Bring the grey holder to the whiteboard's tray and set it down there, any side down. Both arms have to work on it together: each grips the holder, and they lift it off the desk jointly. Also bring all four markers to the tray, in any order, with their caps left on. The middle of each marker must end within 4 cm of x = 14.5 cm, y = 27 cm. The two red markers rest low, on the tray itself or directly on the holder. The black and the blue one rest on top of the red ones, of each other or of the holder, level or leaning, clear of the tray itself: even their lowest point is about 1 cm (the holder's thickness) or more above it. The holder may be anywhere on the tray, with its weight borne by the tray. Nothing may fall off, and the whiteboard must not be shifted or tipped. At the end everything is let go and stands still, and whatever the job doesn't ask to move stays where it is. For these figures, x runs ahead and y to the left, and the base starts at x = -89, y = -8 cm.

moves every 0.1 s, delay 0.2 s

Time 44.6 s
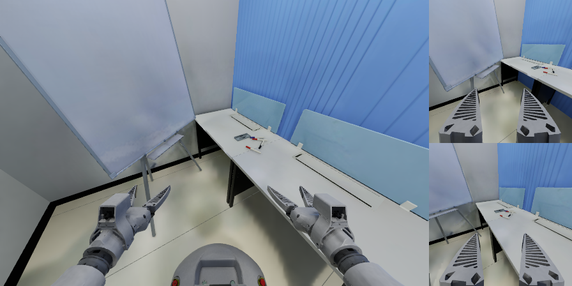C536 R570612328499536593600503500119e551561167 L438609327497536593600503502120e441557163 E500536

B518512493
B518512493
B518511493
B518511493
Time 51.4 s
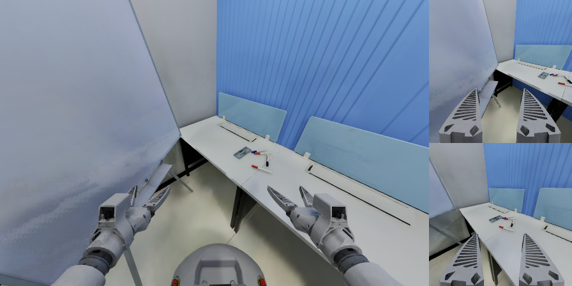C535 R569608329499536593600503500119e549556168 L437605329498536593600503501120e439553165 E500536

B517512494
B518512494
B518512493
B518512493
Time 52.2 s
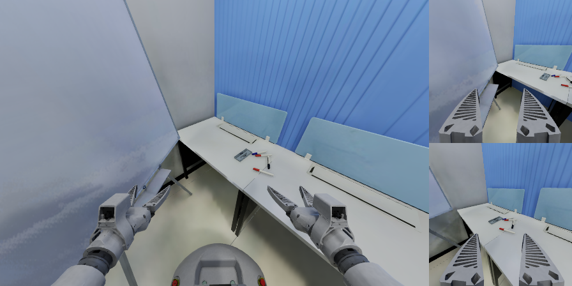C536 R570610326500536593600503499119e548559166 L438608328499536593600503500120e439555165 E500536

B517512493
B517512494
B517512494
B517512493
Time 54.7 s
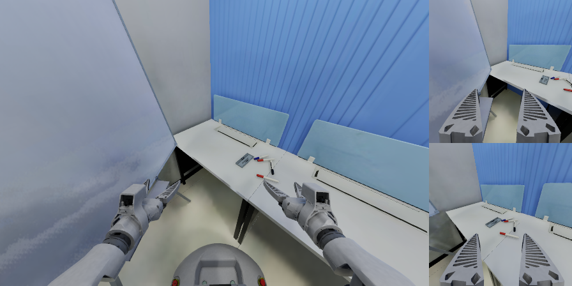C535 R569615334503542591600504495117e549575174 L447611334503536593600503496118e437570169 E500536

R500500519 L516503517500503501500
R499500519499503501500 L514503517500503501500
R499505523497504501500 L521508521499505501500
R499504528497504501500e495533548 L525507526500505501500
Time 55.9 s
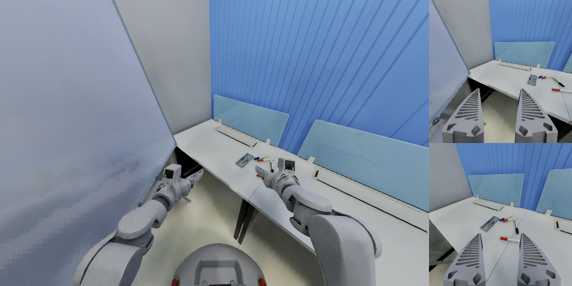C535 R567622359513554583598506481106e540602216 L472618358519539590598502478108e432599202 E500536

R497502518e495504527 L516504516500503501500
R498503517498502501493e497502525 L514505516500503501494
R500508521497503501493 L521510520499505500494
R498508526497504501500 L526511523499506500500
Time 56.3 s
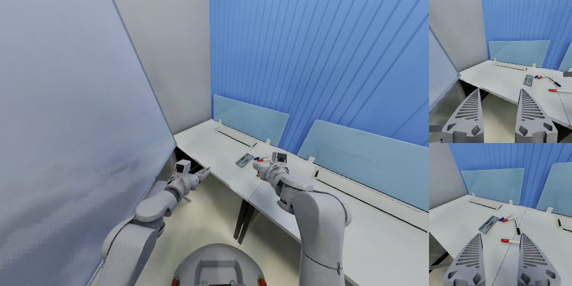C535 R566624367517558580597506476103e536604230 L480620366524539589596503472104e432604213 E500536

R500504517498503501500 L516505515500503500500
R499504517498503501500 L518506515500503500500
R501508521496504501500 L525510519499505500500
R499509525496504501500e497496534 L527509523499506500500
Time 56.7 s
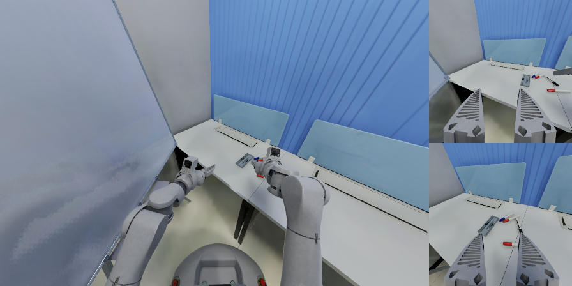C535 R565627375519561577596506471099e533603240 L488624373530540587594503467101e432606223 E500536

R500504516498502500500e504500522 L517504514500503500500
R499504516498502500494 L518506513500503500494
R500509521497504501494 L525511517499505500494
R498508526497504502500 L529510522499506500500
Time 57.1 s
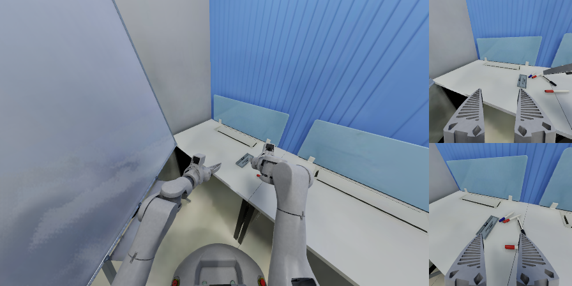C536 R570634382523565573594505466096e535604250 L501631380535541584592503461098e437611234 E500536

R500503517498503501500e502496521 L519504515500504499500
R499503517498503501500e505497520 L519505514500504499500
R502508522497503500500 L526510516500505500500
R499509527497504501500 L530511519500506500500
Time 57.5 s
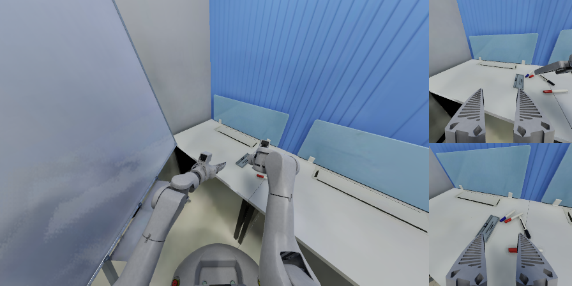C535 R564635390524569569592505462093e529598259 L505632386540542582590502455095e435608242 E500536

R498503518 L519505513500503499500
R499503517499502501494 L519506513500503499494
R502509521498504500494e502491522 L527511515499505499494
R500510525497505501500 L530513518499506500500
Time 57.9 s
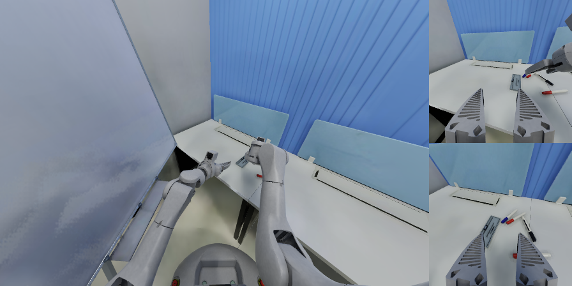C536 R568642398526571565591505458090e533598268 L519639392545542579587502450092e441611252 E500536

R498504517 L520506512500504500500
R497503517499502501500 L520506512500504499500
R499509521498503501500 L527511514500505499500
R499510525497504501500 L531513517499506500500
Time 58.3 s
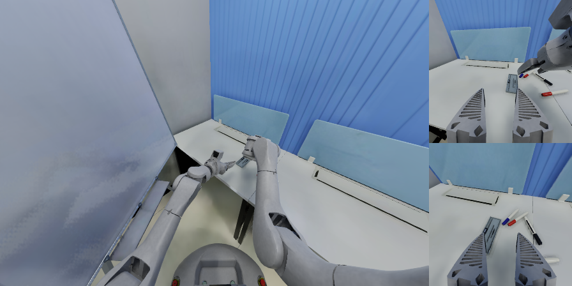C536 R568645404528574561589504454087e533594276 L527643397549543576583502445088e443609259 E500536

R500503517498503500500 L519506511500504500500
R499503518499502500494 L519505512500504499494
R501509521497504501494e508485525 L527512514499505499494
R501508523497504501500 L529512516499505499500
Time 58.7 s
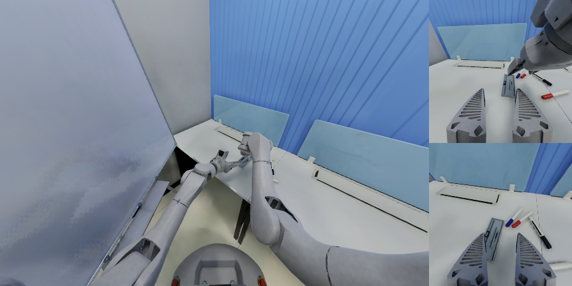C536 R566650412529577557587503451084e534588285 L537648403554544572579502439085e446606270 E500536

R502502518 L520505512500504499500
R501502515499502500500 L517503509500504500500
R500505513498503501500 L517505508500503500500
R500502513 L516505508500503499500
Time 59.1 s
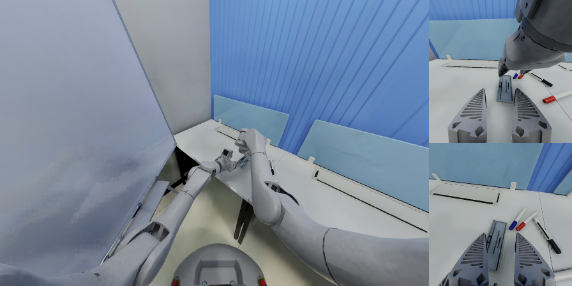C535 R561651419530579553585502448081e532579293 L540650408558544568576501435082e446599277 E500536

R501500512500502500500 L513504507
R502501509 L511502506500502500500
R503500508500501500500 L510501504
R503501506 L508501503
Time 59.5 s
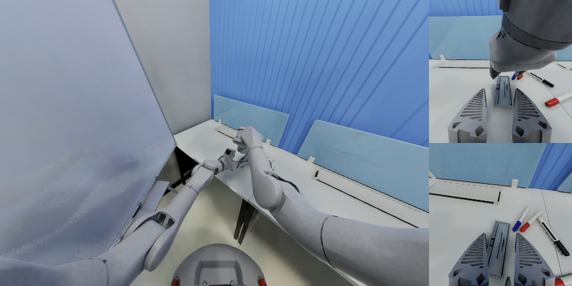C535 R560653423531580551584502446081e533574298 L545652411560545567574501433082e448596283 E500536

R503500506500501500500 L507502502500502499500
R503500505499502500500 L507502502
R503499506 L506501502
R502498506 L507501502
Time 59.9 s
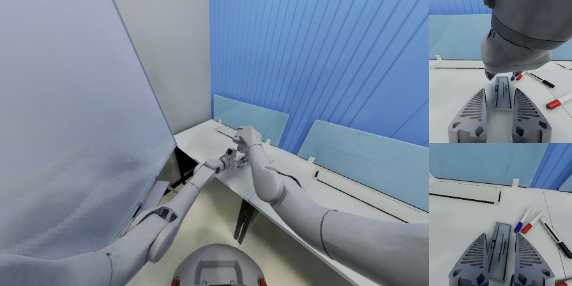C535 R560654424531581549583502445081e534571301 L547653413561544566573501432082e450594286 E500536

R503499504 L505500501
R503499502 L503499500
R503499501
R503499501
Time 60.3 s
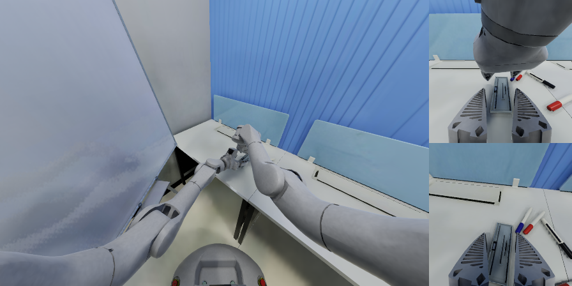C535 R560654426531581549583501445081e535569303 L548653413561544565573501431082e451593287 E500536

R503499501
R503499501
R502499501
hold
hold
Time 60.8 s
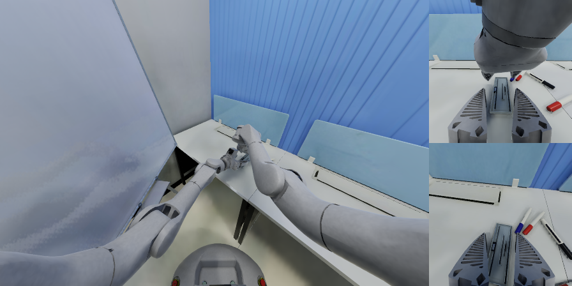C535 R561654426532581549583501444081e535569303 L549653413562544565573500431082e451593287 E500536

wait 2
R500508498500501500495 L499508498499502500495
R499514497500502500495 L499514497499502500495
R499516496 L498515497
R499510497 L499508498
R500508498 L500506499
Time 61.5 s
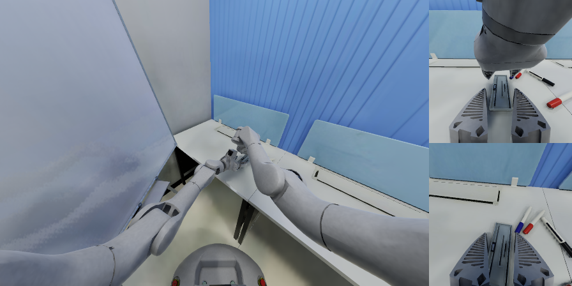C535 R561657426533581549582502443077e535569303 L548657412562545564572500430077e451592288 E500536

R500510498 L500507500
R500509499 L500507499
R500507499 L501505499
R500506500 L501505500
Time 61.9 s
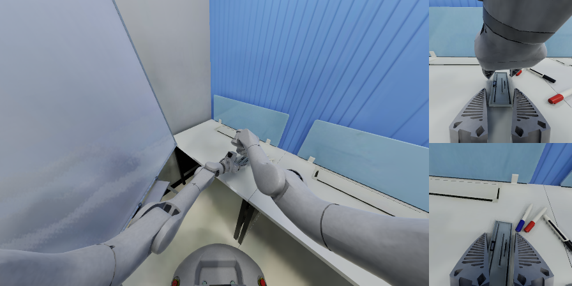C535 R561660425533581549582502443077e535569303 L548660412563545564572500430077e451591289 E500536

R500506500 L500506501
R500504500 L500504501
R500503500 L500503500
R499502500
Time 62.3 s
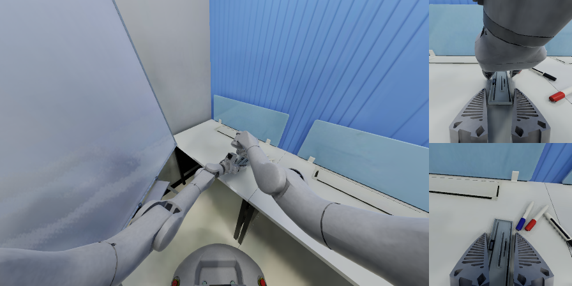C535 R561663425533581548582501443077e536569304 L548662412563545564571500430077e452590290 E500536

R499501500500500499495 L500501500500501500495e498496504
R500500500500500499495 L500500500500501500495e498496504
R499500500500500500489 L496500503501500501489
R499500500500500500489 L498500501500500501489
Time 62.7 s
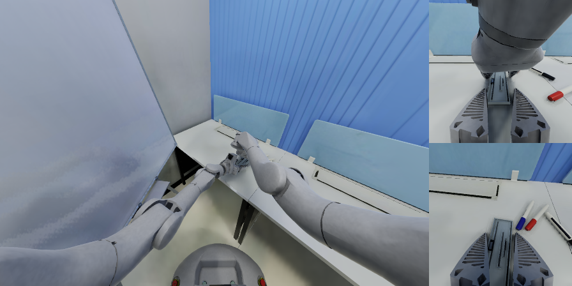C535 R561664425533581548582501442072e536568304 L549663411564544563571499429071e452590291 E500536

R499500500500500500489 L499500501500500500489
R499500500500500500489 L499501500500500500489
R499500500500500500489 L499501500500500500489
R500500500500500500489 L500501500500500500489
